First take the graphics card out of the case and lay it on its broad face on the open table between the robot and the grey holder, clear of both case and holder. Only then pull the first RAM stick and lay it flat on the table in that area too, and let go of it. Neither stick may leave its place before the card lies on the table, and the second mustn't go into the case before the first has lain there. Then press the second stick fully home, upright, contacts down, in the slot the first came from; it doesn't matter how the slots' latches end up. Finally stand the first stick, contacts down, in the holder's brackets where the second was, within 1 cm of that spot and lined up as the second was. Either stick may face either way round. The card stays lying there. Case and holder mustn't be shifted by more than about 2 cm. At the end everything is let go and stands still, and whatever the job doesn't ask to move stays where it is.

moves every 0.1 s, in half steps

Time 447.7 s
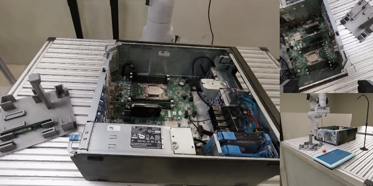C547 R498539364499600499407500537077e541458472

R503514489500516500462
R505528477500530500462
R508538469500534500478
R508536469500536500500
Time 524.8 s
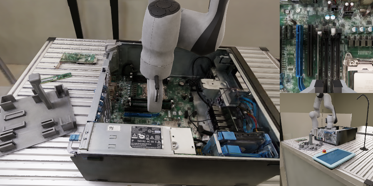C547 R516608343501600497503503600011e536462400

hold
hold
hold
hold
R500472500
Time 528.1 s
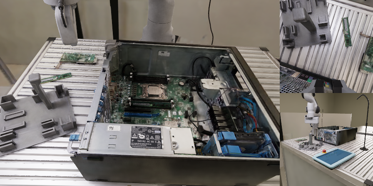C547 R452572368501600499470501596011e506454449

R424502524499490501500e505496460
R456500511499494501500
R465510508500492500500
R451516514500488500500
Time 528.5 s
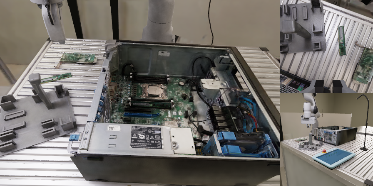C547 R441573372501600499464501593011e508454441

R434516520499490501500
R452514509500492503500
R476522502
R470544510501496499500
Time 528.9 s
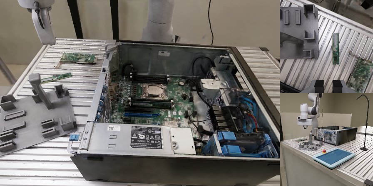C547 R433578375500600501460499592011e516455417

R466534509
R462540508
R476558502
R479568502
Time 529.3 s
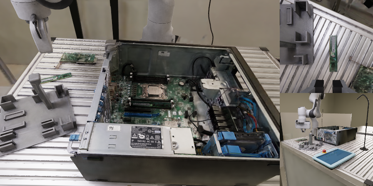C547 R427588378501600500459501591011e512462404

R476568505
R479562499
R482566502
R489548500
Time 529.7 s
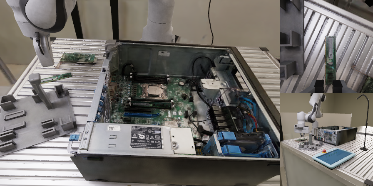C547 R423601379501600500459501591011e506470394

R489536497
R490530499
R489538503
R492532500
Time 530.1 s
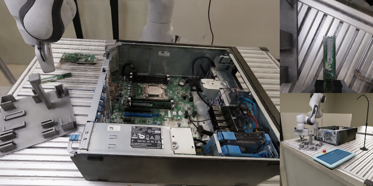C547 R422607379501600500459501591011e502474391

R494524497
R494518500
R493518502
R494518500
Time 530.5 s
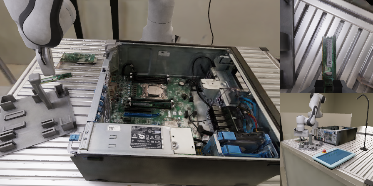C547 R421610379501600499459501591011e500476389

R494518500
R494518500
R496512499
R497508500
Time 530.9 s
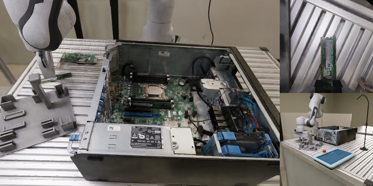C547 R420612379501600499459501591011e499478388

hold
hold
hold
hold
hold
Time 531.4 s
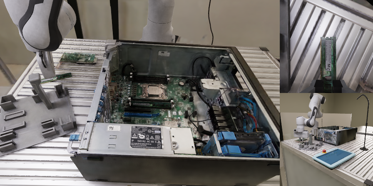C547 R420613379501600499459501591011e499478388

hold
hold
hold
R500506500501500501531
R500512500500500500531
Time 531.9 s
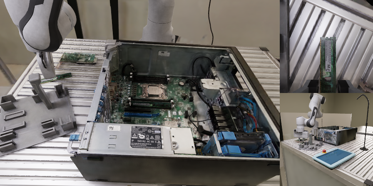C547 R420614379501600499459501591034e498479388

R500516500500500500517
R497514500
R497512500
R500514500
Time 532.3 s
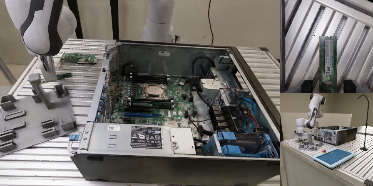C547 R420617379501600499459501591040e497481387

R500516500
R500514500
R499512499
R499512499
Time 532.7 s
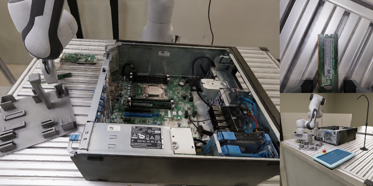C547 R420619379501600499459501591040e496483386

R497512500
R500512500
R500512500
R500512500
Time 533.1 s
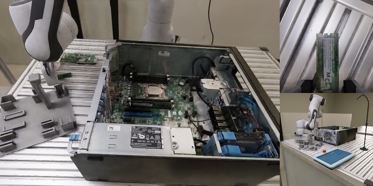C547 R420621379501600499459501591040e495484385

R500500500
hold
R500498500
R501496501
hold
R503498500500500500495
R503500500500500500495
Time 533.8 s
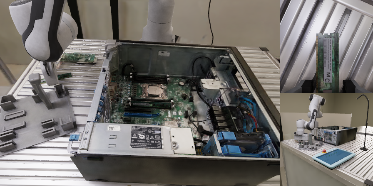C547 R420621379500600499459501591034e495484385

R501500501500500500495
R503500500500500500495
R501500501500500500495
R501500499500500500495
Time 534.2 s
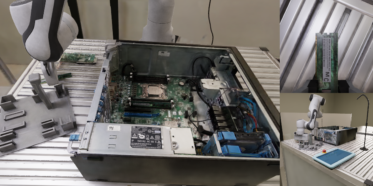C547 R420621379500600499459501591025e495484385

R500500500500500500495
R500500500500500500495
R497482497500500500509
R494462494
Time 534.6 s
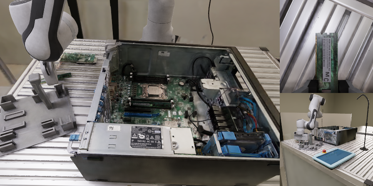C547 R420619379500600499459501591025e495483385

R473456479
R456464468
R443476464
R444478466
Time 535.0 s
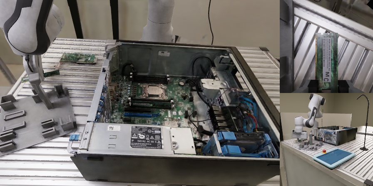C547 R411612373500600499459501591025e495483386

R447474466
R446474464
R448474461
R450474457
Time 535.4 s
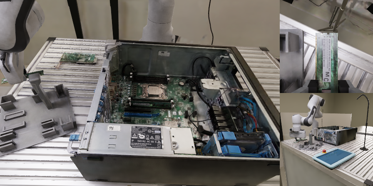C547 R400607365500600499459501591025e493486384

R458478460
R478484451507500501500
R493490441511500503500
R502492446511500503500
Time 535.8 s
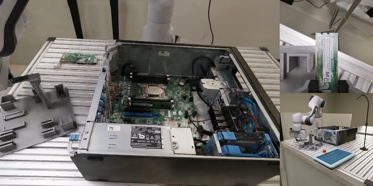C547 R396604353499600503459497591025e493490381

R510496449510502504500
R516498454510502504500
R524496437511500505500
R527498434513500504500
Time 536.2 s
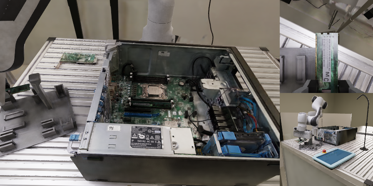C547 R401603341496599509459490591025e498493376

R522498440513500504500
R520496442513502504500
R523496439511502505500
R526498436511500505500
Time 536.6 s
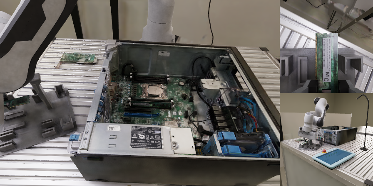C547 R406603328493598517460482590025e503498372

R522498440511500505500
R535500453517500508500
R546504464521500510500
R545504474517502508500
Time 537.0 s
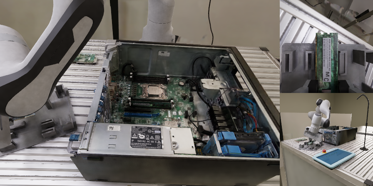C547 R415605319488595528461470587025e508503368

R538504481516502507500e524510490
R525502494514500505500
R528504491513500507500
R528504488510500507500
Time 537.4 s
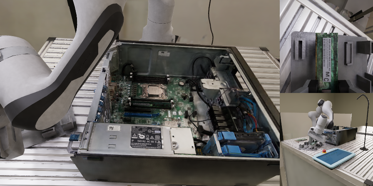C547 R422606316484592536462461584025e512505366

R518502493509500506500
R506504497
R499508499
R500512500
